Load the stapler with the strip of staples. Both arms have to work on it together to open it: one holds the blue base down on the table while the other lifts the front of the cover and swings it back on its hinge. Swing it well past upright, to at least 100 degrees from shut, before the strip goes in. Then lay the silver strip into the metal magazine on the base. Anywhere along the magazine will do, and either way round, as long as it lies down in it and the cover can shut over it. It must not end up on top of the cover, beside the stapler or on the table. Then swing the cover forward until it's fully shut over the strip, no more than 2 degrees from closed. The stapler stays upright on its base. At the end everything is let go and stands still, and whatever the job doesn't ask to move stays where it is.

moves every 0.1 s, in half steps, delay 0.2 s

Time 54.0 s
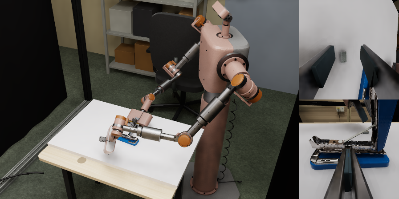C534 R469813622457534417411499546000e548782752 L439808599474576559518444581044e539751541

L517422512476512516500
L528430523476512516500
L535436530475512514500
L532458525481510510500
L522476518489506507500
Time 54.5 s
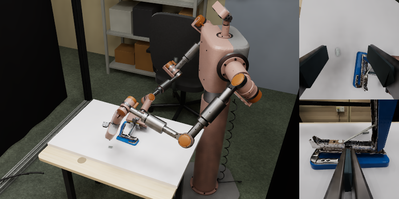C534 R469813622457534417411499546000e548782752 L444789602469584545531465588057e539747535

L519484514491504505500
L519486516491504505500
L520486518491506505500
L517488514493504505500
L517492516493504505500
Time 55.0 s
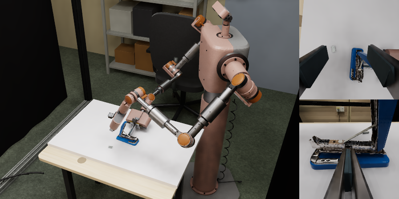C534 R469813622457534417411499546000e548782752 L449783607466586537538476590057e538745534

L521494516491504505500
L520496518491504505500
L518494518491504505500
L519496516492504503500
L517496516494504503500
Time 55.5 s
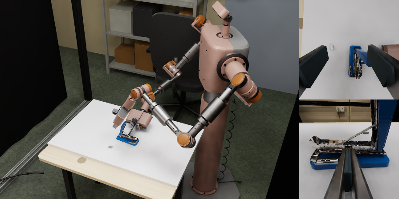C534 R469813622457534417411499546000e548782752 L454781610463587532541485590057e538745535

L513496511
L513498511496502502500
L513500511494502503500e500514516
L511500511496504504500e502518516
L511500511
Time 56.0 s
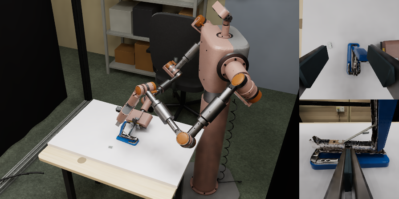C534 R469813622457534417411499546000e548782752 L457780613461588528543491590057e538746536

L509500509498502502500
L507500507496502502500
L507500507
L507500507498500502500e502516516
L505498507e504520518
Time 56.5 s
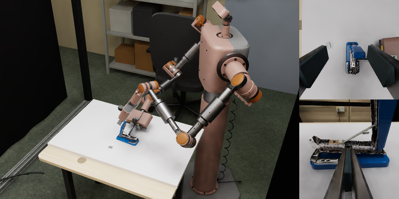C534 R469813622457534417411499546000e548782752 L460780615460588526545494589057e538748538

L507500509498502502500
L506500505
L504500504
L504500504
L506500505498500500500e503512514
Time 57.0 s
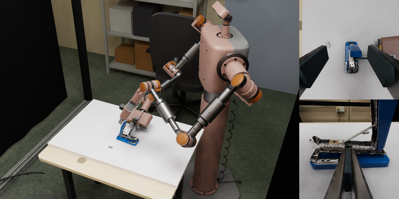C534 R469813622457534417411499546000e548782752 L461780616459588525545496589057e538750541

L506500503e502514516
L503500506498502502500
L504500504
L504500504
L504500504
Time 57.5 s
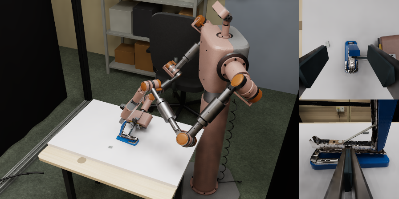C534 R469813622457534417411499546000e548782752 L462780617459588523545498589057e539752543

L504498502
L504500502498500502500e505512513
L504500504e504514516
L504500504
hold
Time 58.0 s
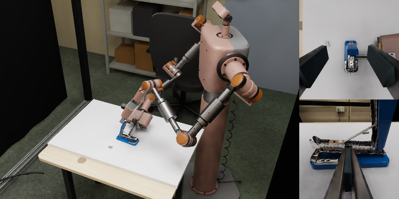C534 R469813622457534417411499546000e548782752 L463780618458588522546499589057e539753544

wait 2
L495522506e506508505
L487564515e513524511
L486576517e517526514
L495544508e509514507
L500510502
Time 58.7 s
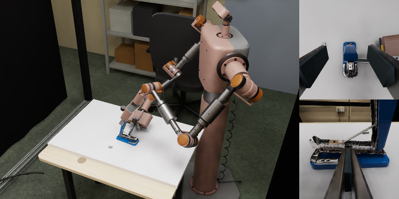C534 R469813622457534417411499546000e548782752 L461787620458588523546499589057e541756546

hold
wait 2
L500500502500500500495
L500500502500500500495
L500500502500500500494
L500500502500500500494
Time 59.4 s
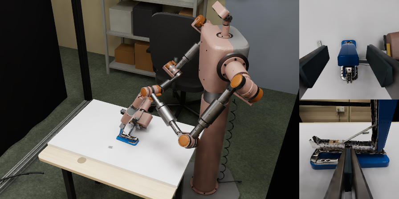C534 R469813622457534417411499546000e548782752 L461792620459588522546499589054e542758547

L500502500500500500494
L500502500500500500494
L500500500500500500494
L500500500500500500494
L500500500500500500494
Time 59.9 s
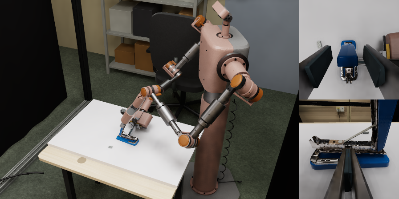C534 R469813622457534417411499546000e548782752 L461791621458588522546499589045e542758547

L500500500500500500494
L500500500500500500494
L500500500500500500494
L500500500500500500494
L500500500500500500494
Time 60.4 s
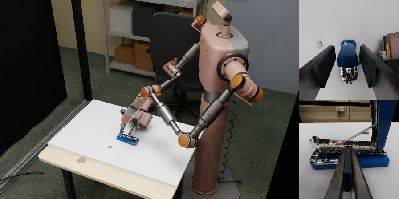C534 R469813622457534417411499546000e548782752 L461791621458588522546499589033e542758547

L500500500500500500494
L500500500500500500494
L500500500500500500494
L500500500500500500494
L498500500500500500495
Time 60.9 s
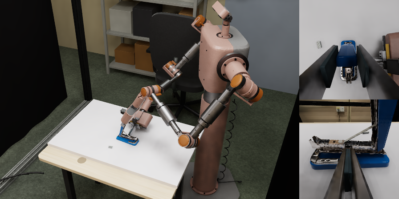C534 R469813622457534417411499546000e548782752 L461791621458588522546499589025e542758547

L500500500500500500495
L500500500500500500507
hold
hold
hold
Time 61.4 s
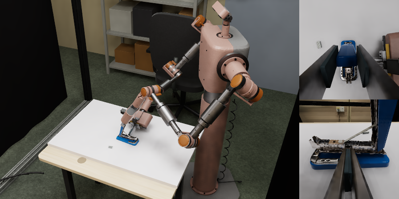C534 R469813622457534417411499546000e548782752 L461791621458588522546499589025e541758548

L498498502
L494498503498500498500
L489496507496500496500
L485496509497500494500
L479496512497502492500e480488538
L475494514497502492500e478486544
L474496516497500492500
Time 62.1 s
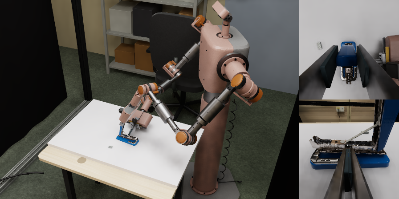C534 R469813622457534417411499546000e548782752 L459791622462590520546500589025e538755551

L477498514495500491500
L475502514495500491500
L475502514495500491500
L477504514495500491500
L477504514495500491500
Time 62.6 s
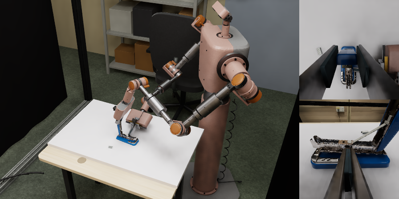C534 R469813622456534417411499546000e548782752 L453790625469593517547499588025e532750560

L477506514495500491500
L479508512497500492500
L481510512497500492500e477458528
L481510510495500491500e479456528
L483510506495500491500
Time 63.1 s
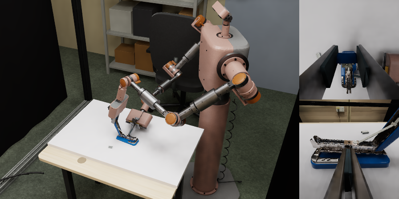C534 R469813622456534417411499546000e548782752 L447792629477596513547499588025e526741570

L485508509497500494500
L489506507
L494506503498498498500
L498504502500500498514
L500500502500500498514
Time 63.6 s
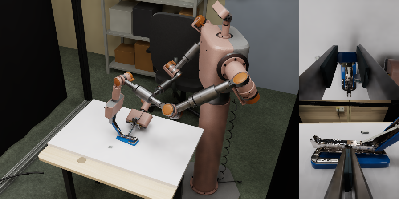C534 R469813622456534417411499546000e548782752 L443794631482598510547500588025e523734577

hold
hold
hold
hold
L507472491500498502500
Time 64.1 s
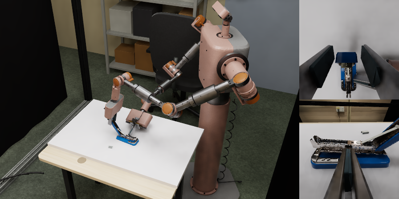C534 R469813622456534417411499546000e548782752 L443795631483598509547500588039e523733578

L514444483502496504500
L520438476502496504500
L527444468502496502500
L534450463502496504500
L536452459500496504500
L520474476
